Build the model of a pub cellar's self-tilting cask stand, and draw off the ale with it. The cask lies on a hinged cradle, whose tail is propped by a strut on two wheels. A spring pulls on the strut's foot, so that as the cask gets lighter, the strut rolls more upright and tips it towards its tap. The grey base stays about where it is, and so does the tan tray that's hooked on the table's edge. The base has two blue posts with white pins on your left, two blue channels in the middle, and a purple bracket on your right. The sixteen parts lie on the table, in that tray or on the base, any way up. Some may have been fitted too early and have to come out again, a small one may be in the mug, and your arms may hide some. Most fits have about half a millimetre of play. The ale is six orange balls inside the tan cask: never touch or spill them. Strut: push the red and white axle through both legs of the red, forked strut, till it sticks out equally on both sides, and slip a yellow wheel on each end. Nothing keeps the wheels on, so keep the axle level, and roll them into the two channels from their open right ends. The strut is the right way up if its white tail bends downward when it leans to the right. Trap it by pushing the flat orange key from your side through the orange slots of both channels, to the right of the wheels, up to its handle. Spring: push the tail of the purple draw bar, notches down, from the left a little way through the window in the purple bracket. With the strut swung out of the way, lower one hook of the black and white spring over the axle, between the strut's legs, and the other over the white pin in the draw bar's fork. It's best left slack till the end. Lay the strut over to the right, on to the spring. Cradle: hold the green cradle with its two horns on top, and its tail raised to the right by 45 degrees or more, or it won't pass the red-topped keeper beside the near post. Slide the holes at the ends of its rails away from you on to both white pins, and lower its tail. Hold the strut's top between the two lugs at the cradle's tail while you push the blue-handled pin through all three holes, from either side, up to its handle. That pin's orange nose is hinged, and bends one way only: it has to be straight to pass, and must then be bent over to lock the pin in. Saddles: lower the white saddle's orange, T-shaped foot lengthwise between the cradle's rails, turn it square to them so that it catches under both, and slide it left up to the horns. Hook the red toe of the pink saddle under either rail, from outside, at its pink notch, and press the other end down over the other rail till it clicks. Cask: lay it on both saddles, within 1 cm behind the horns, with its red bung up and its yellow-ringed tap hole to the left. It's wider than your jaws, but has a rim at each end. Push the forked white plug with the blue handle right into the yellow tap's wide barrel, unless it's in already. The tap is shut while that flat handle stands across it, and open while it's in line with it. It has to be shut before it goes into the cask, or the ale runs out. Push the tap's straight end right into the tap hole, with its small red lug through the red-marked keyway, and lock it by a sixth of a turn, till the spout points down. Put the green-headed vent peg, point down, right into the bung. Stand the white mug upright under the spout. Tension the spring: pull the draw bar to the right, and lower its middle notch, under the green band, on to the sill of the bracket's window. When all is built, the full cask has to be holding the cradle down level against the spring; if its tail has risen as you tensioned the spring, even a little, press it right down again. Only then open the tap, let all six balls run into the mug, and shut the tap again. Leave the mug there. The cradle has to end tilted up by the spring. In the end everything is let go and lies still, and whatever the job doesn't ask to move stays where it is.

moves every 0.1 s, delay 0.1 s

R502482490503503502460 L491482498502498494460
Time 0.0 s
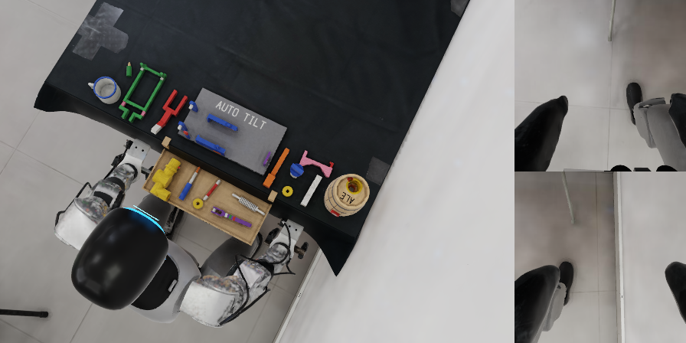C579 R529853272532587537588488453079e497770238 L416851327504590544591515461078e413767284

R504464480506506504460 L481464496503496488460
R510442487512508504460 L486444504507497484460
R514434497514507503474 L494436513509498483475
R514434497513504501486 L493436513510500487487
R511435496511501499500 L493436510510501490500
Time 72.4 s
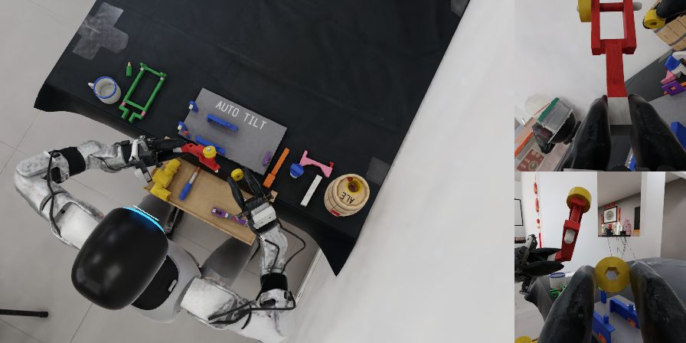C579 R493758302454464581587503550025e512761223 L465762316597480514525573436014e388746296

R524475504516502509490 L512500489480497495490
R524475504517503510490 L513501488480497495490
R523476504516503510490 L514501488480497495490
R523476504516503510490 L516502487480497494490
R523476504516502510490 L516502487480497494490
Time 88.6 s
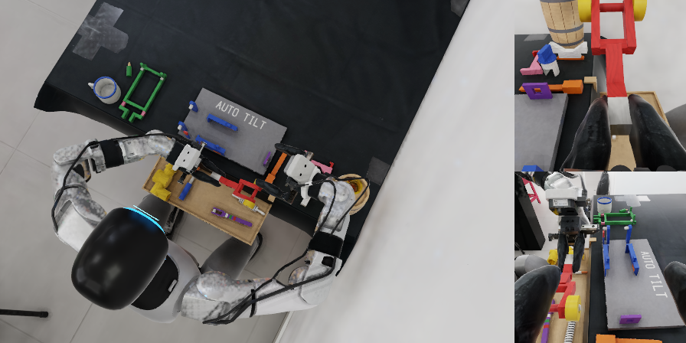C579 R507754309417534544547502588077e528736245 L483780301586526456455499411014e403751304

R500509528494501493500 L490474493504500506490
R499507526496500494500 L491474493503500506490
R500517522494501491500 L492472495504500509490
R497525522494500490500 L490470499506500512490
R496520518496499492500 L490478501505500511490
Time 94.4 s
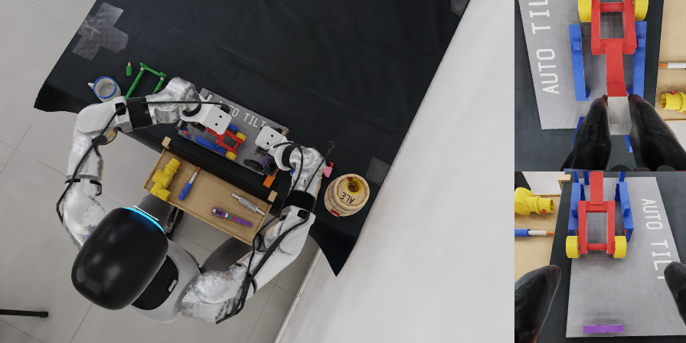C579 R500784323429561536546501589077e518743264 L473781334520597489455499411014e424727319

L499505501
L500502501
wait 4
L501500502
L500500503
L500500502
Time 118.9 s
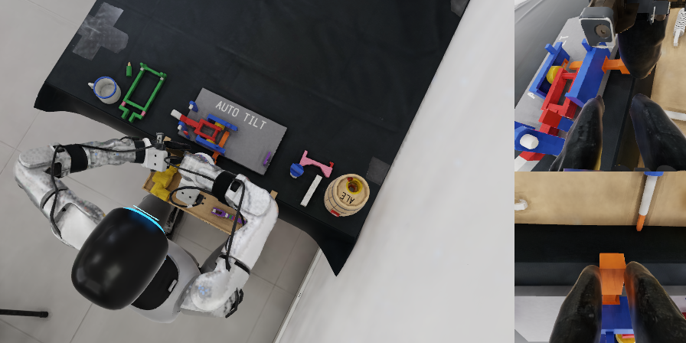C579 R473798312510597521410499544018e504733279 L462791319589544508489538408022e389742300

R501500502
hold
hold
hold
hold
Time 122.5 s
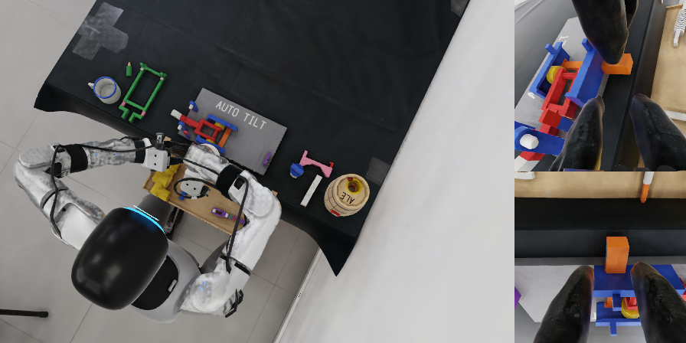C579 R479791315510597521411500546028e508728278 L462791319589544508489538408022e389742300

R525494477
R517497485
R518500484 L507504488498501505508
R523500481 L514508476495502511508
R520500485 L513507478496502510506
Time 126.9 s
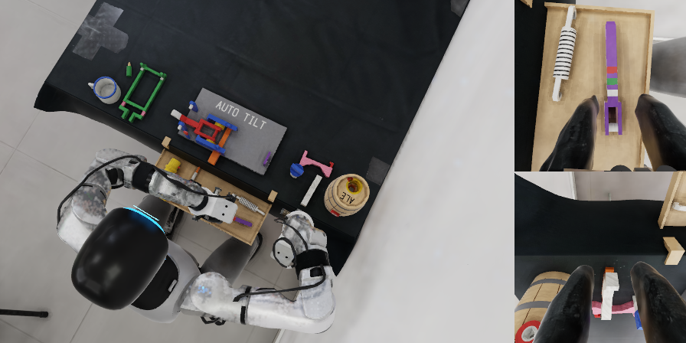C579 R528789278509597521411499545028e529717233 L484805282546587480464498407030e424757304

L504513500
L503512499
L502511499
L501509500
L500508500
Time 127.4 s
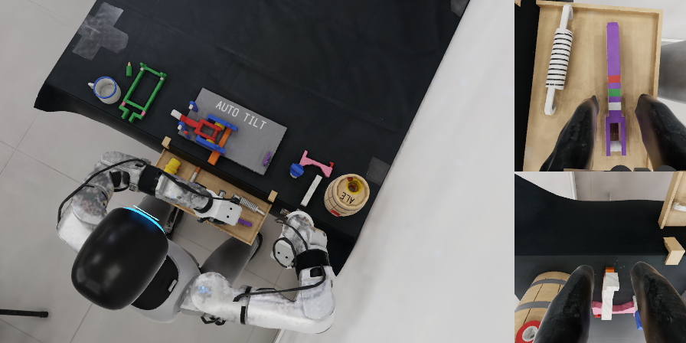C579 R528789278509597521411499545028e529717233 L486809282546587481464498407030e425758303

L500507499
L501507499
L501508499
L500507499
L499505500501500500470
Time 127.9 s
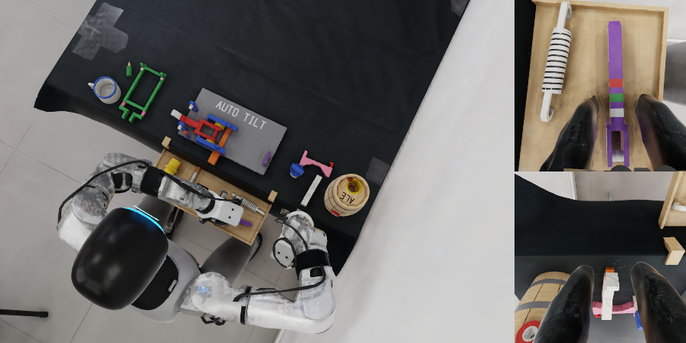C579 R528789278509597521411499545028e529717233 L487811282546587481464498407030e426759302

L498503500500500500470
L498503500500500500484
L498503500501500501492
L498503500501500501492
L497503501501500501492
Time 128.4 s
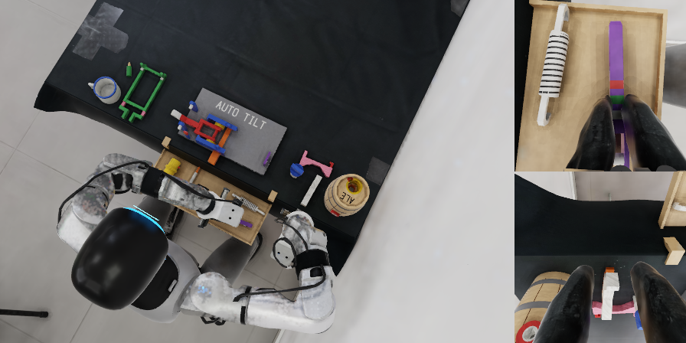C579 R528789278509597521411499545028e529717233 L487811281547586480464498407010e426759302

L498503501
L498502501
L498502500
L498502500
L498502500
L499502500
L499502500
L498502500
L498502501
L498502501
L498502500
L498502500
L498502500
L498496500
L498490500
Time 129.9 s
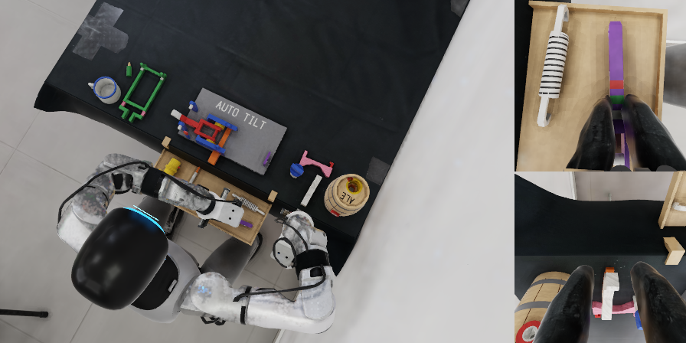C579 R528789278509597521411499545028e529717233 L487811281547586481463499407010e426759302

L499479500
L503468499
L503474499
L502485499
L503494499
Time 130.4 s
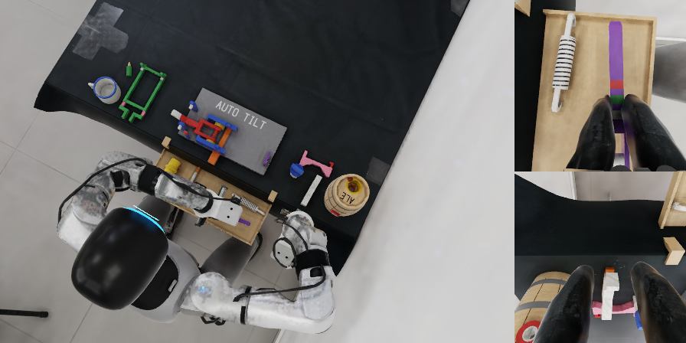C579 R528789278509597521411499545028e529717233 L486804282545587482464499407010e426758303

L503495499
L503496499
L503496500
L503497500
L502497499
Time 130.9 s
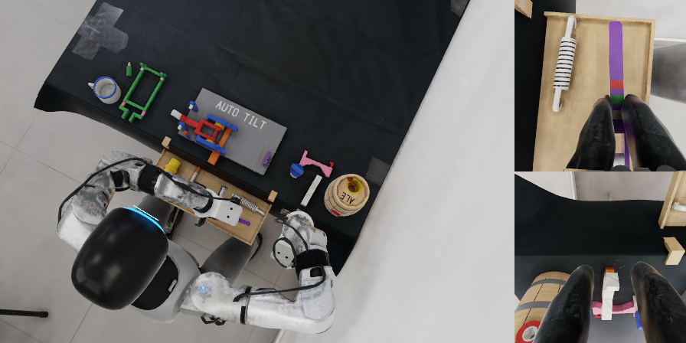C579 R528789278509597521411499545028e529717233 L486803282546587482464499407010e426758303

L501498499
hold
hold
hold
R498501503502505504500 L503487505500499500492
R497501506503510508500 L506473510499498500492
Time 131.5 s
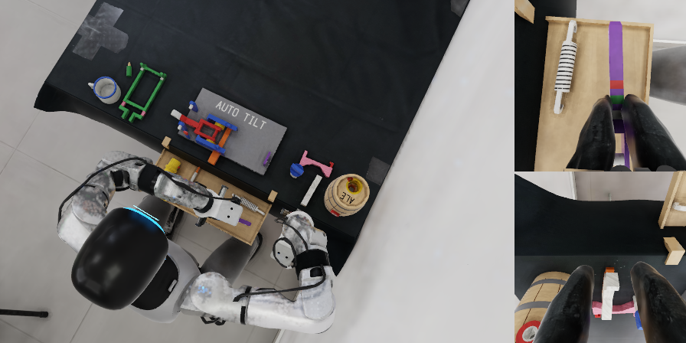C579 R528789278509597521411499545028e529717233 L487802282546587481464499407010e427757304

R497501506503510507500 L506475509
R496500507504510508500 L508475512
R494500509505511509500 L510475518498499499492
R495500508504509508500 L509480515
R496499509505510508500 L508483519498498499492
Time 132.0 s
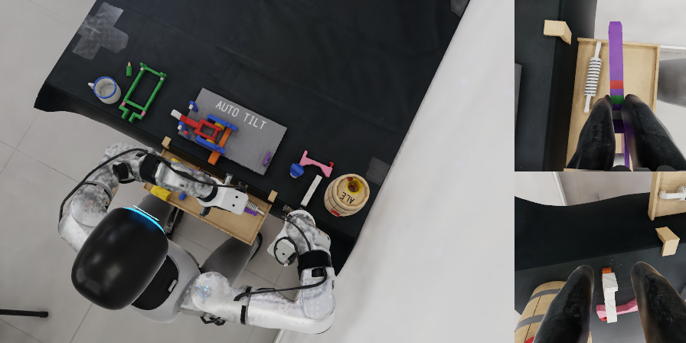C579 R527790280502597525420487558028e529717233 L491790289548586481465499406010e430752308

R495499510505512510500 L510482525e503473518
R495499508504510508500 L509484522e502475516
R496499509504510508500 L508488523498499499492
R494499510505511510500 L508489526497500499492
R496499508504509508500 L508490526
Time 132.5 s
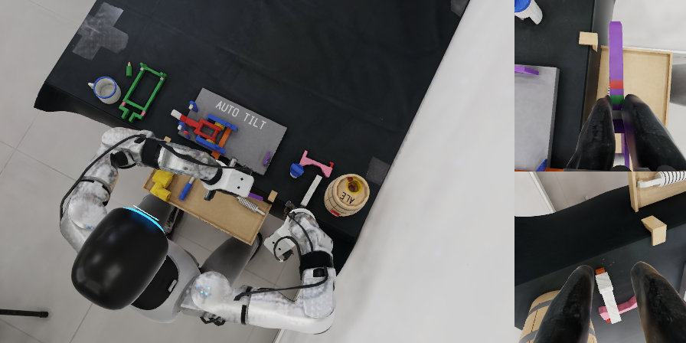C579 R526790283494595530431475568028e530718233 L494783298549585479465497406010e431743313

R496499509505510509500 L507494530501501499492
R495499510505512510500 L506497535501502499492
R496499509504510508500 L505497534
R495498510505510508500 L502503534502502499492
R494499510506511509500 L500507537502503500492
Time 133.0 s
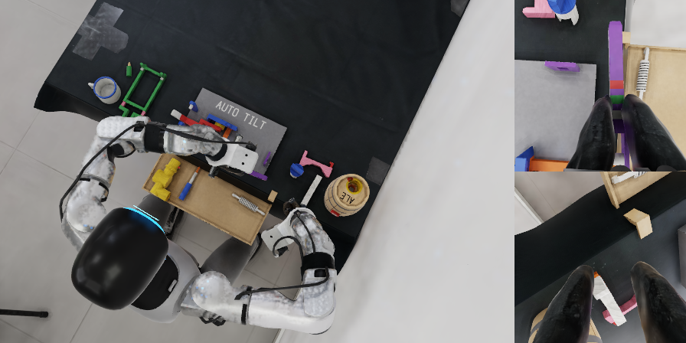C579 R524791285488593535445464575028e530719233 L496782308549584477462497408010e431737316

R495499509505510508500 L500505534504502500492
R496498510505511509500 L498509530504502501492
R495498511505512510500 L496514527503503501492
R494499512506514512500 L495518528503503501492
R494499513506515512500 L495520524503503501492
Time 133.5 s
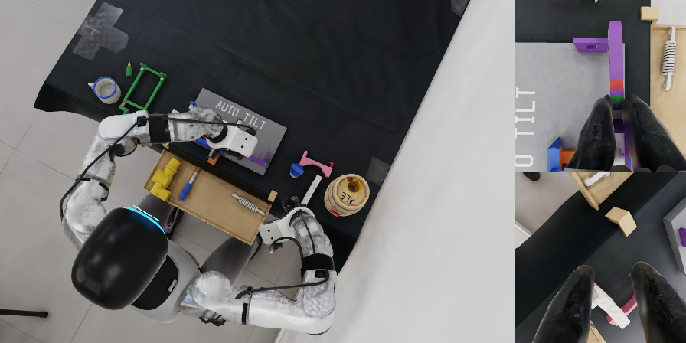C579 R522791288482588544465453581028e530720233 L495788320547585477458499409010e433736316

R495498513506515512500 L495520517502502501492
R495498513506516513500 L496518514
R495498512507516513500 L497510511
R495498512507516513500 L498504508
R495498513507515512500 L498500506
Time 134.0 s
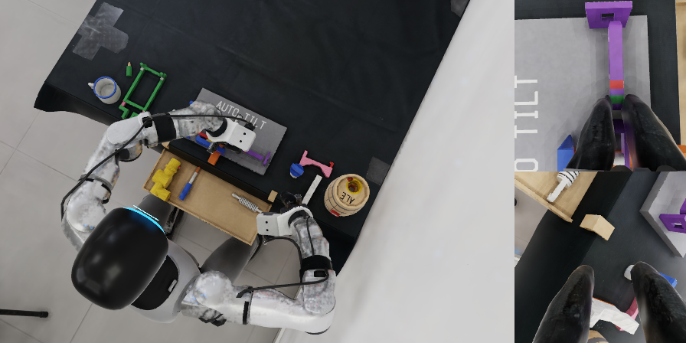C579 R520792291478581555493443582028e530722233 L494794324546586477456499410010e435739314

R494497513507515512500 L499500505
R494498513506515512500 L498500504
R494498512506515513500 L499500504
R493498513506515513500 L499499503
R494497512507515513500 L500499502
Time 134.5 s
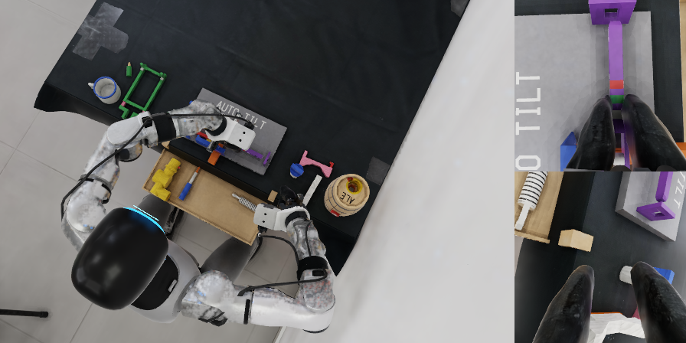C579 R518792295478572565521438576028e530725234 L494795324546586477456500410010e435739314

R494497512507515513500
R494498512506515513500
R494498512506515513500
R494498512506515513500
R495497511506515513500
